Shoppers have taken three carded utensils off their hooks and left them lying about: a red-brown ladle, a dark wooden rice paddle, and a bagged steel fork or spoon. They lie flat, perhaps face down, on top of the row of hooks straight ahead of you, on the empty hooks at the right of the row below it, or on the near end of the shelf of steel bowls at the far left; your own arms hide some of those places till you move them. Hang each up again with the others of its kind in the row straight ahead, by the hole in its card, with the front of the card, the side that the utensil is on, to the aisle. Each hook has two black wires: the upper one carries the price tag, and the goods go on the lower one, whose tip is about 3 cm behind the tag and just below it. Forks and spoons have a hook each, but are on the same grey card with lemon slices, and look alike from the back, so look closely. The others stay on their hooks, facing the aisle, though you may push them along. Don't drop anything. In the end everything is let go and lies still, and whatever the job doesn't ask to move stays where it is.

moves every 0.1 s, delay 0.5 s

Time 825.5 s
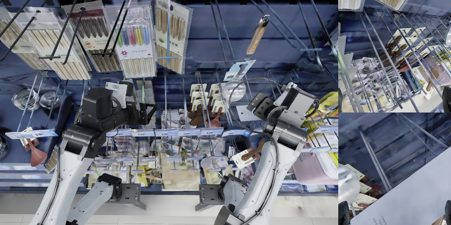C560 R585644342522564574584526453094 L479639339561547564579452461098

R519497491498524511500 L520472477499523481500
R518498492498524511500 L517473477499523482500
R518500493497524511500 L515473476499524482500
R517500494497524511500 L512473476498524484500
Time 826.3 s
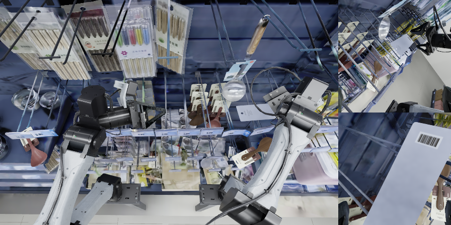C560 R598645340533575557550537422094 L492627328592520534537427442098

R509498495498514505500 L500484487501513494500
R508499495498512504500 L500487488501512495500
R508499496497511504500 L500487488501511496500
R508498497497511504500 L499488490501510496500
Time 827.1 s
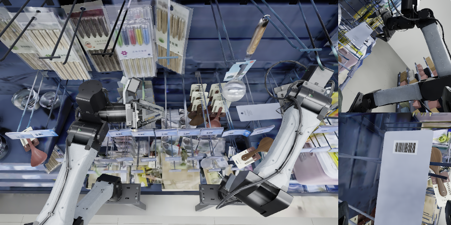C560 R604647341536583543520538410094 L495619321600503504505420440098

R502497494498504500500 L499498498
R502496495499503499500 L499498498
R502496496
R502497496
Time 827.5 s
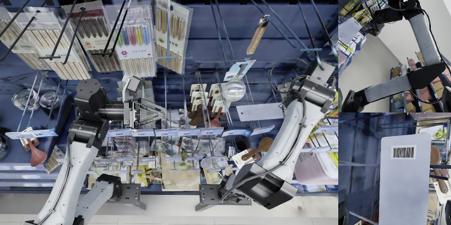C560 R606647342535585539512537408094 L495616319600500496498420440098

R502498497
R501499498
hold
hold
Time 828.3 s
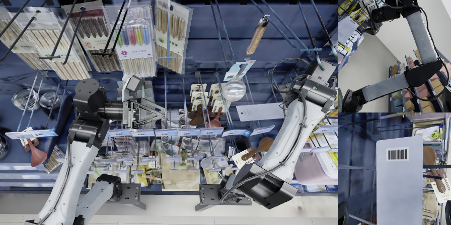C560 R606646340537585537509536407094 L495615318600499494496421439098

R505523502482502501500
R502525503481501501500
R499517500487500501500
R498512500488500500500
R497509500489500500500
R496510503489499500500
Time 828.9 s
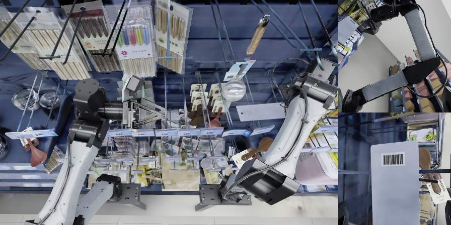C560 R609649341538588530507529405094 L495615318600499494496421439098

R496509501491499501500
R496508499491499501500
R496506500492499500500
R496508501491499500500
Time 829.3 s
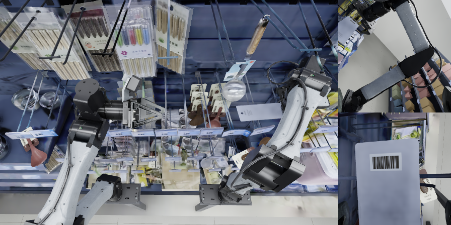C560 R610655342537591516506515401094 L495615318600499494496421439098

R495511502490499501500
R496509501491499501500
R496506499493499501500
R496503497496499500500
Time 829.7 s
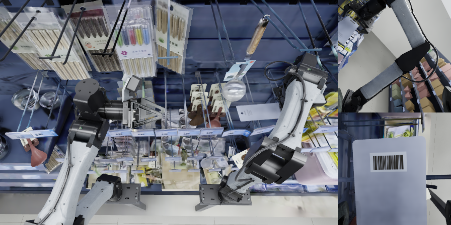C560 R610657343537592510506508401094 L495615318600499494496421439098

R496501497497499500500
R496501498
R495501498
R496501498
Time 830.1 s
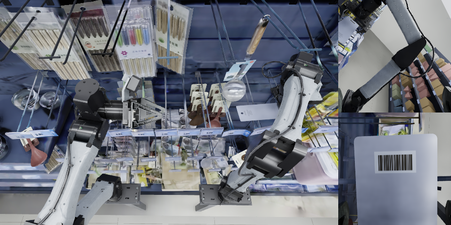C560 R610660344537593503507501400094 L495615318600499494496421439098

R497501499
hold
hold
R500500499500500500495
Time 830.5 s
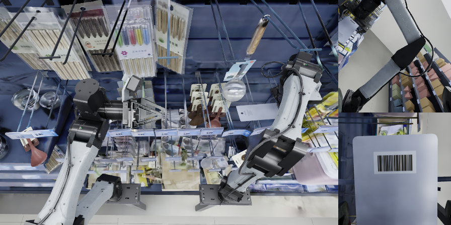C560 R609660344537593502507499400094 L495615318600499494496421439098

R500500499500500500495
R500500500500500500491
R500500500500500500491
R500500500500500500491
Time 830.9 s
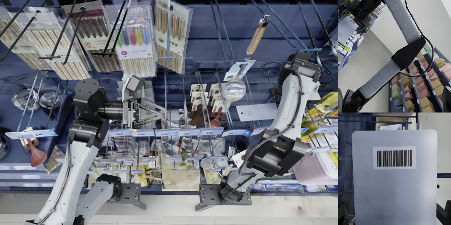C560 R609660344537593501508498400094 L495615318600499494496421439098

R500500500500500500491
R500500500500500500491
R500500500500500500491
R500500500500500500491
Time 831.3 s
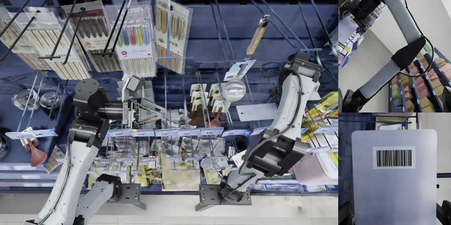C560 R609660344537593501508498400087 L495615318600499494496421439098

R500500500500500500491
R500500500500500500491
R500501500500500500495
R500501500500500500491
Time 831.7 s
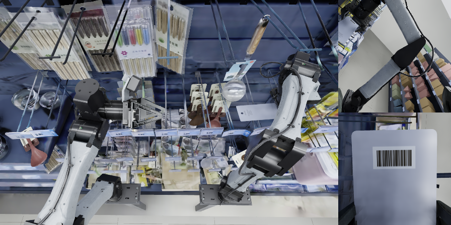C560 R609660344537593501508498400072 L495615318600499494496421439098

R499501500500500501495
R499501500500500501495
R499502500500500501491
R499502500500500501495
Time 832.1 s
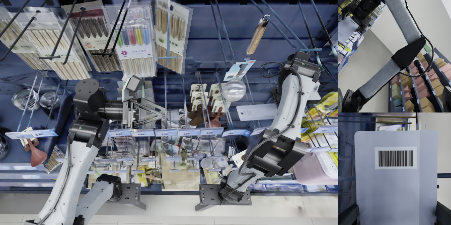C560 R609660344537593501508497400067 L495615318600499494496421439098

R499502500500500501491
R499503500499500501491
R499503500499500501495
R499503500499500501495
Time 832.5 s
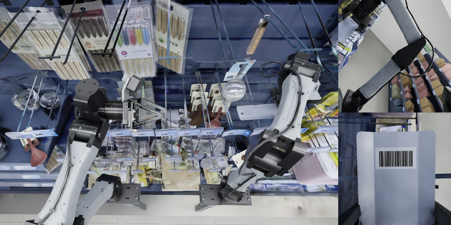C560 R609660344538592501508498400064 L495615318600499494496421439098

R499503500499500501495
R499503500499500501506
R498497501507499502500
R498491503514498502500
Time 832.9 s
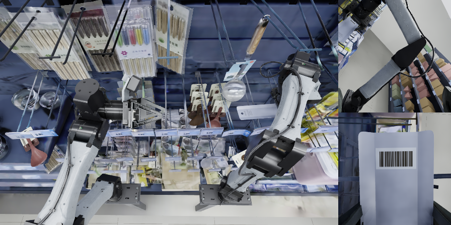C560 R609660344538592501508498400062 L495615318600499494496421439098

R497485502519498502500
R497480501522498501500
R499475502524498500500
R500473504525497499500
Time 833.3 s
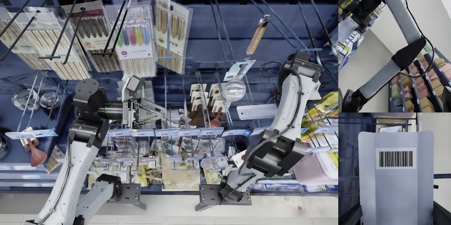C560 R609660344538592501508498400062 L495615318600499494496421439098

R501472505525497498500
R500473506525497498500
R488477510523493500500
R477481514522489502500
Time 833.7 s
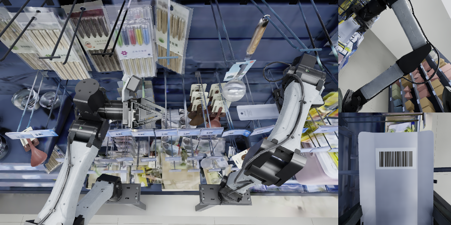C560 R607657342535593513507511401062 L495615318600499494496421439098

R465481515521485503500 L499499500
R460480513521483503500
R464480513518484502500
R463479510518484501500 L500499498
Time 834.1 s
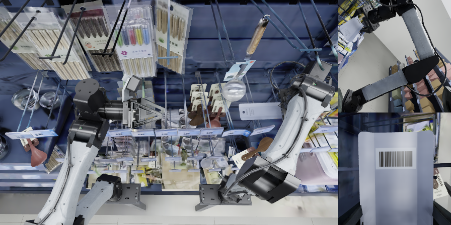C560 R607652340534589529505529404062 L495615318600499494496421439098

R461479508518483501500 L500498498
R464482507516484500500 L500498498
R462479505517483500500 L499498498501500499500
R461478504518482499500 L499497498
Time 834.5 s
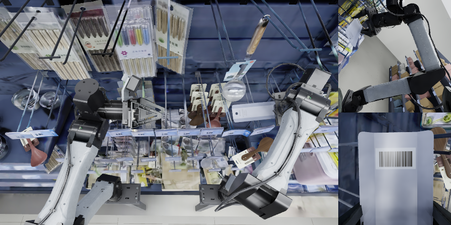C560 R597648340525585547511546412062 L495615318600499494496421439098

R466481505516484499500 L499498498
R464479504518482499500
R461477504519481500500 L499501500
R468480505517483499500
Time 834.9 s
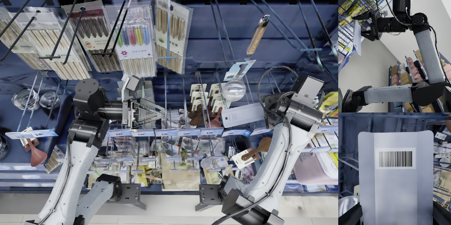C560 R586646339516580558519555419062 L495616318600499495496420440098

R464477504518482499500 L499501500500499499495
R462477504519480500500 L500500499
R470479505517483499500
R469478505518482500500 L500497499
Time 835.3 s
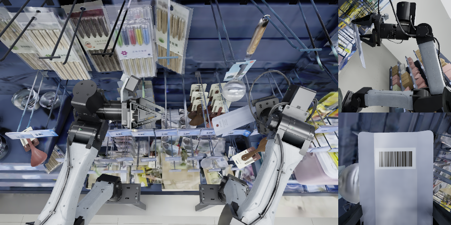C560 R574643336504572569528565430062 L495614317600499494496421438098

R465476504519480500500 L499498499
R458473502522477500500 L499498499
R456470500523476500500 L499499499
R457469499524476501500 L499499499
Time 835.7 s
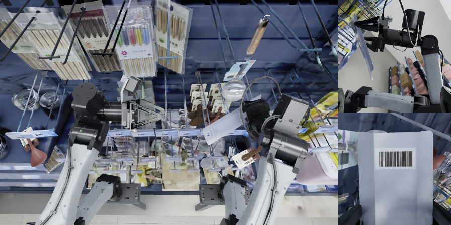C560 R563640333492564577536574443062 L494615317600498495495421439094

R459469499524476502500
R460469497524476503500 L499499498
R460468495524475503500 L499499498500499499500
R460467492524475503500
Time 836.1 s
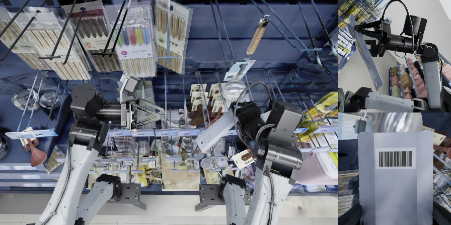C560 R552638331476555580542580458062 L494615317600498495495421439094

R460466490524475503500
R461466488524475503500 L499500500
R463466486524475504500
R465466484524475504500
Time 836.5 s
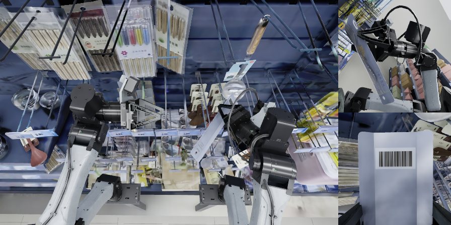C560 R541634329457542580545587479062 L494614317600498495495421438094

R466467482524475504500 L499502499
R467467479524474504500 L499502499500500499500
R468468477524474504500
R470468476525475504500 L500500498
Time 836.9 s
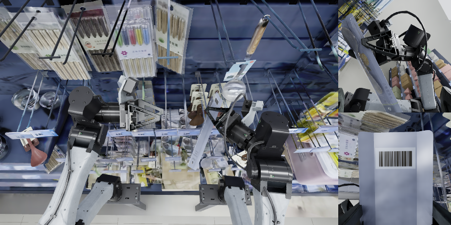C560 R531631326440530574544590499062 L494614316600497495495422438094

R470469474525474504500 L499497498
R473471473524475504500 L499498498
R475474474523476504500 L499499498
R483477479519483504500
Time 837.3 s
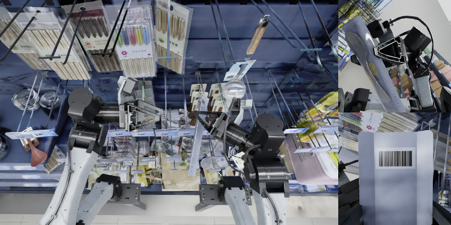C560 R520627321421517559536590522062 L493614316600497496495421438094

R485481482517484503500
R487483485516486503500 L500501500500499499500
R486486485515485503500
R488489488513488503500 L499501500
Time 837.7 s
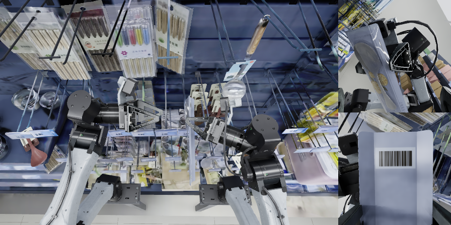C560 R512623315409506540525587542062 L493614315600496495494422438094

R490490490512489503500
R491490490512490502500
R491490491511490502500
R491491490511490502500
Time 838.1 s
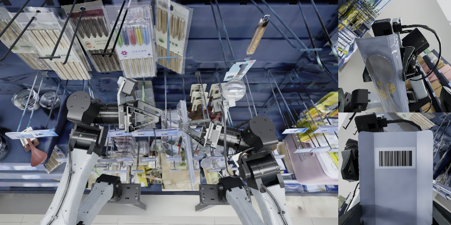C560 R508621310404501527515584553062 L493614315600496495494422438094

R492492491511492502500
R495492493510494502500
R498490494510496502500
R499491495509497502500
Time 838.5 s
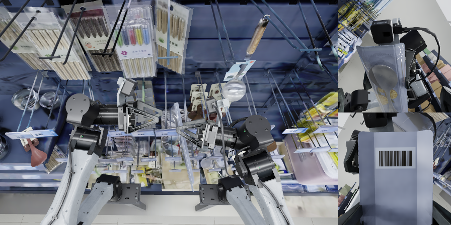C560 R505621308402498518509582557062 L493614315600496496494422437094

R499492495508497502500
R499492496508497502500
R500493496507498501500
R500494497505499501500
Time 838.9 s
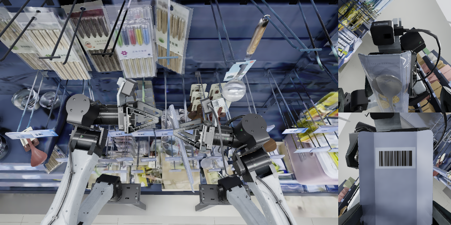C560 R503621307401498512505580559062 L493614315600496496494422437094

R500497498503499501500
R500498499
hold
hold
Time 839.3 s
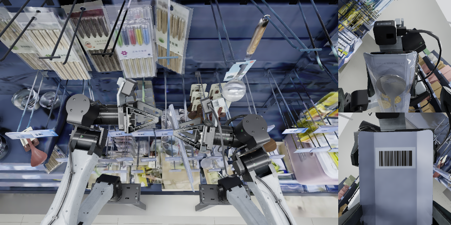C560 R502620306401496510503578562062 L493614315600495496494422437094

hold
hold
hold
hold
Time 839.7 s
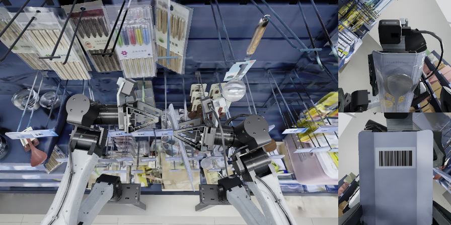C560 R502618305401494508501576565062 L493614315600495496494422438094

hold
L510498500501498500500
L518496500503497500500
L523494500503496500500
L521493503504495500500
L513496506503494501500
L511496505502496501500
L510496503
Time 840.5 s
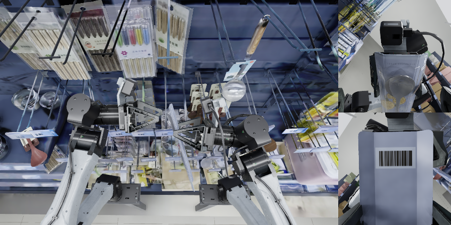C560 R502619305401494508501576565062 L494614315600495497494422438094

L511495499
L511494498502501500500
L510492497
L510492497502502499500
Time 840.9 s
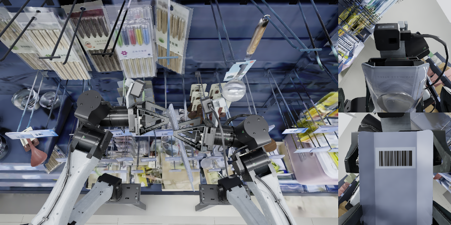C560 R502619305401494508501576565062 L500613314600495499496424435094

L508492497
L506492497
L503492498503501499500
L502491497503501499500
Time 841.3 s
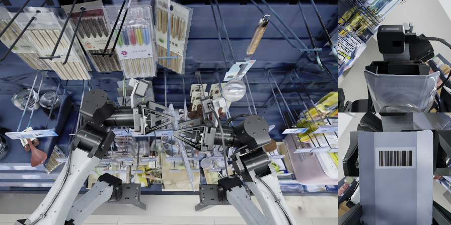C560 R502619305401494508501576565062 L503614315600496501498423436094

L501491496503502499500
L501491496503502499500
L501493496503502499500
L501497497
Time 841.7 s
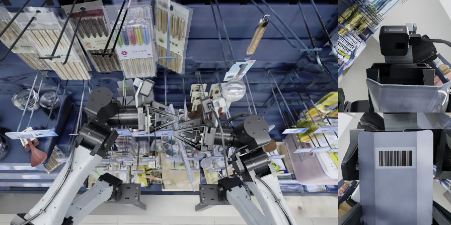C560 R502619305401494508501576565062 L505614316600497500498422437094

L501499498
hold
hold
hold
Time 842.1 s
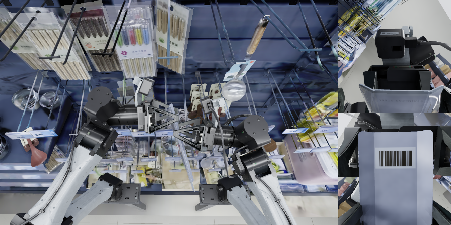C560 R502619305400494508501576565062 L505613315600496501497423436094

hold
hold
L500499499500500500495
L500499499500500500495
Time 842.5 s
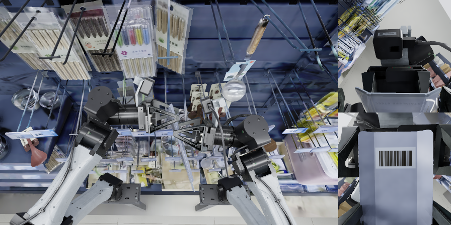C560 R502619305400494508501576565062 L505612315600496500497424435094

L500500500500500500491
L500501500500500500491
L500501500500500500491
L500501500500500500491
L500501500500500500491
L500501500500500500491
L500501500500500500491
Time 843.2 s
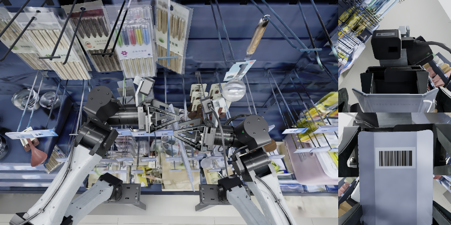C560 R502619305400494508501576565062 L506612315600496500497424435087

L500501500500500500491
L500501501500500500491
L500501501499500500491
L500501501499500500491
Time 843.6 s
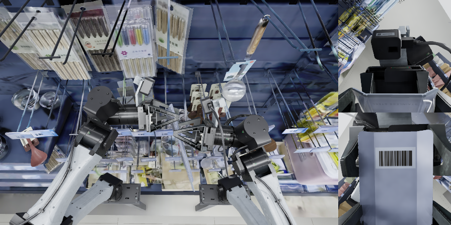C560 R502619305401494508501576565062 L506612315600496500497424435073

L500501501499499500495
L500501501499499500495
L500502501499500500495
L500502500499500500506
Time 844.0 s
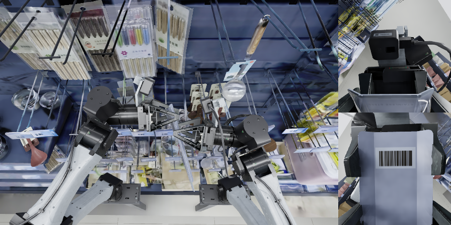C560 R502619306401495509502576564062 L506612315600496499496425434063

hold
hold
hold
hold
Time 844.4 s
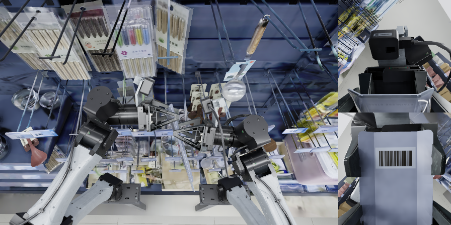C560 R502619306401495509502576564062 L506612315600496499496425434062

hold
R500498499
hold
R500498499
